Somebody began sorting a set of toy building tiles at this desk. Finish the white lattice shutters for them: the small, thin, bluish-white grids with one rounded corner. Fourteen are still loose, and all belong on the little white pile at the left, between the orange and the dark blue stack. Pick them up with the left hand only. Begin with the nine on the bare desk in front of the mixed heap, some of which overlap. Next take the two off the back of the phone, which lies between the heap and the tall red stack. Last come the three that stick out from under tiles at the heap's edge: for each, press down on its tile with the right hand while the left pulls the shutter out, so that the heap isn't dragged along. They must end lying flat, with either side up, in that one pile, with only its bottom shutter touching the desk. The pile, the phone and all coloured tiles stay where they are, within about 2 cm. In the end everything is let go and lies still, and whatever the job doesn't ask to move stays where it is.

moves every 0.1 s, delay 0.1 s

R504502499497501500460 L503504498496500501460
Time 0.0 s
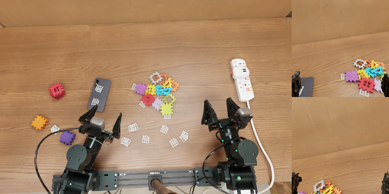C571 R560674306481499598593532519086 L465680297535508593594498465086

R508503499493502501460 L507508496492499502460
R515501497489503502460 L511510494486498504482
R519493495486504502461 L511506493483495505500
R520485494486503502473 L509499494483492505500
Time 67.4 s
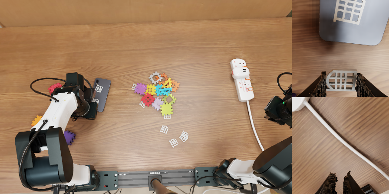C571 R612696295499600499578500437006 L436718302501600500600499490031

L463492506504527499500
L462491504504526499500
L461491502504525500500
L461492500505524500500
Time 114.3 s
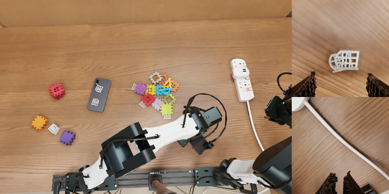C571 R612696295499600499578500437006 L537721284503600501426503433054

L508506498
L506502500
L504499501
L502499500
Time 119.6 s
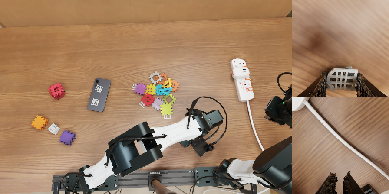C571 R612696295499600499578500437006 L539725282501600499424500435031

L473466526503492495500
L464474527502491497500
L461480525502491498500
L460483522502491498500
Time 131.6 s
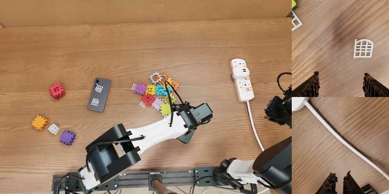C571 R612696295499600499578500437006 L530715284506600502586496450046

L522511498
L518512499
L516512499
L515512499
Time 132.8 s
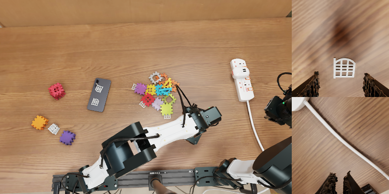C571 R612696295499600499578500437006 L538722283505600502587496451046

L507508499
L507507499
L506505499
L505501501
L503499502
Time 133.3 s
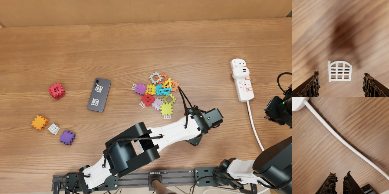C571 R612696295499600499578500437006 L539724282504600501587497451046

L501500502
hold
hold
hold
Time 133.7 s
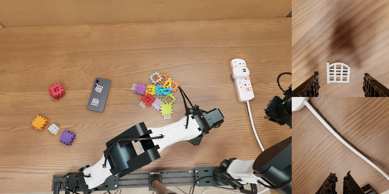C571 R612696295499600499578500437006 L540724283504600502587497451046

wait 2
L499503499499501501500
L498506498
L497509497499502502500
L496509497498503502500
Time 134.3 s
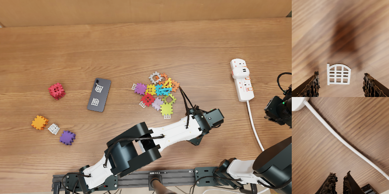C571 R612696295499600499578500437006 L540724283504600502587498451046

L496508497498503502500
L495508497498503502500
L495509497498502502500
L496508497498502502500
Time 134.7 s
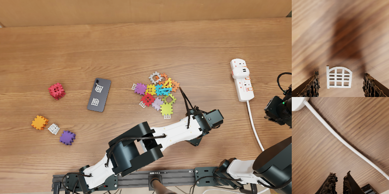C571 R612696295499600499578500437006 L539726283502600501587499451046

L496506497499502502500
L496504498
L497502498
L497502498
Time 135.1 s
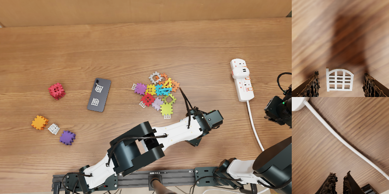C571 R612696295499600499578500437006 L539728282501600501587499450046

L497502498
L497502498
L497502498
L497502498
L497502499
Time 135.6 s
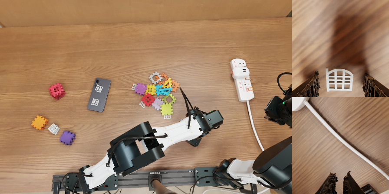C571 R612696295499600499578500437006 L539728282501600501586499449046

L497502499
L497502499
L497502499
L497501499
L497501499
L497501499499500501477
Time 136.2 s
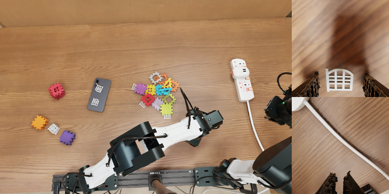C571 R612696295499600499578500437006 L539728282501600501586499449046

L497501499499500501477
L497501499499500501489
L497501500
L497501500
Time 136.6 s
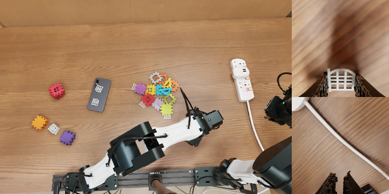C571 R612696295499600499578500437006 L539728282501600501586499449028

L497501500
L498501500500499500506
hold
L498501499
L498501499
L498501499
L498501499
L498501499
hold
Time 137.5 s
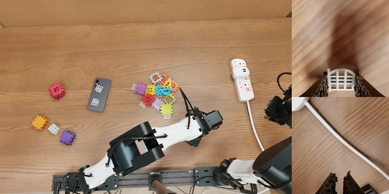C571 R612696295499600499578500437006 L539728282502600501586499448027

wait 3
L502494501500500499500
L504487502501500497500
L507480503502500495500
L510472504503500493500
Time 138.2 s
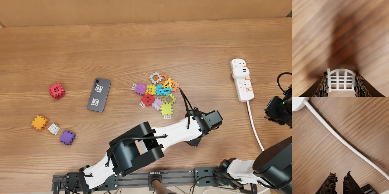C571 R612696295499600499578500437006 L539728282501600501586499449027

L505465509503500492500
L500458513503500492500
L491457520503500492500
L483461527503501493500
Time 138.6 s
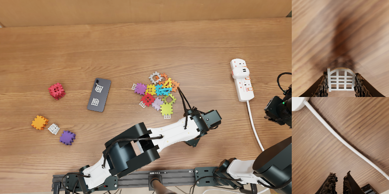C571 R612696295499600499578500437006 L536724282502600501586499449027

L476469529503502494500
L474474528502503494500
L474477526502504494500
L474478526503504494500
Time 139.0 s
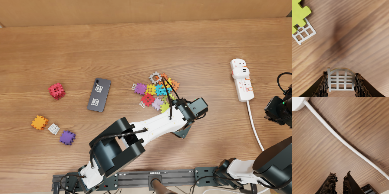C571 R612696295499600499578500437006 L524719289501600500587499450027

L474479525503504494500
L475480526504505493500
L475481526504505493500
L474481525504505493500
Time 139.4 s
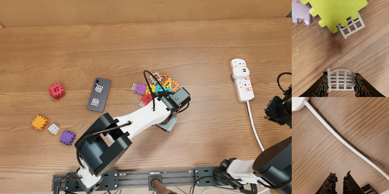C571 R612696295499600499578500437006 L511718295500600499587500450027

L473481524504505494500
L473482524504505494500
L472482524505506494500
L471483523505506494500
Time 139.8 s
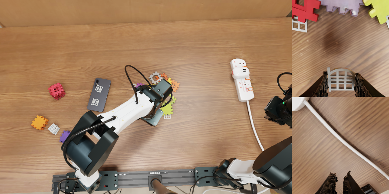C571 R612696295499600499578500437006 L498718299499600498586499449027

L471483522505506494500
L471483521505506494500
L470484520505506494500
L469484520506506495500
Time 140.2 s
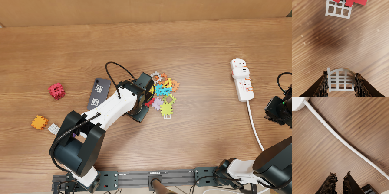C571 R612696295499600499578500437006 L484718302500600496585498448027

L468484519506506495500
L468485518506506495500
L466485517506506496500
L466485515507507496500
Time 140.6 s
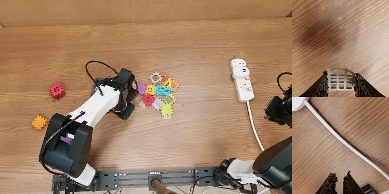C571 R612696295499600499578500437006 L470717304500600495585497447027

L465485514507507496500
L465485513507507497500
L464486512507507497500
L463486511507507498500
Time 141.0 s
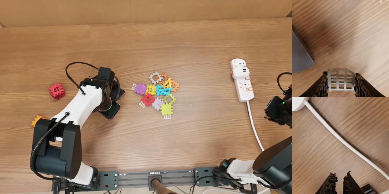C571 R612696295499600499578500437006 L457717304501600495584496446027

L462486509507507498500
L462486508507507499500
L461486506507507499500
L460487505507507500500
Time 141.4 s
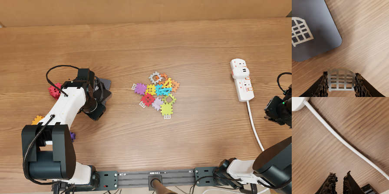C571 R612696295499600499578500437006 L443717303502600494583495444027

L459487503506506500500
L459487502506507501500
L459487501506507501500
L458487499507507502500
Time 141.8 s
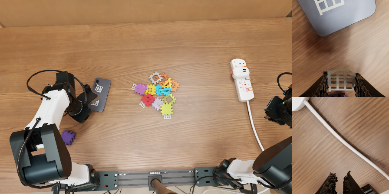C571 R612696295499600499578500437006 L430717300503600495582494443027

L458487497507507502500
L458487496506507502500
L457487496506507502500
L457487495506507503500
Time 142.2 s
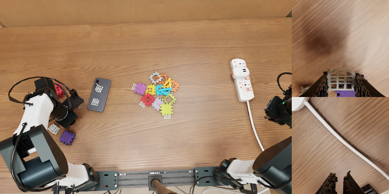C571 R612696295499600499578500437006 L417717295504600495581494442027

L458488495506506503500
L462489497506506503500
L467490501506506504500
L471493504505506504500
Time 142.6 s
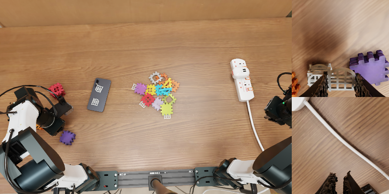C571 R612696295499600499578500437006 L407717288505600495581494441027

L474495506505505504500
L476496507505504503500
L479495508505503503500
L483496510505502503500
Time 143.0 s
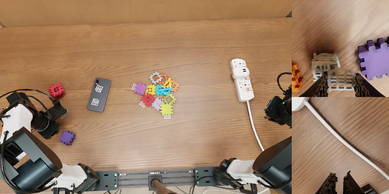C571 R612696295499600499578500437006 L402718286504600495579494439027

L486498512505502503500
L488500512505501503500
L490499510504501503500
L492500508503501502500
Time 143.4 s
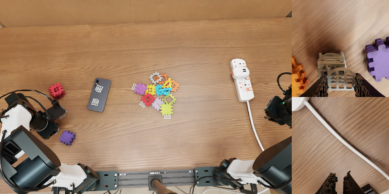C571 R612696295499600499578500437006 L400719286503600497578496438027

L492501507503501502500
L492500508503501502500
L493498507503501502500
L492496508503501502500
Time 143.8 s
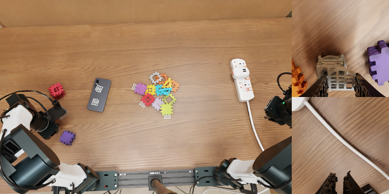C571 R612696295499600499578500437006 L400721286503600497578496438027

L492495508503501502500
L492495508503501502500
L492495508503500502500
L492495508503500502500
L492495507503500502500
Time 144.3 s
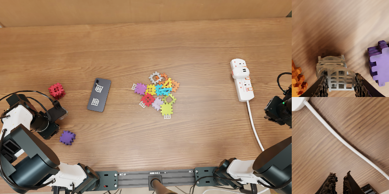C571 R612696295499600499578500437006 L400721286503600497578496437027

L493495507503500502500
L494495507
L496496505
L498498503
